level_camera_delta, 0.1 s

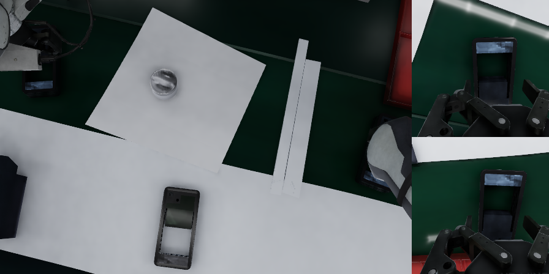R 404 844 147, 2 100 -1, -94 2 33, 88. L -386 846 362, -2 100 -4, -100 -2 -4, 88. Camera 898, 0 98 21, 100 0 0

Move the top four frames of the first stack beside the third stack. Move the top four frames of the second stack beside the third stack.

R496499505500503502500 L502498505500498498500
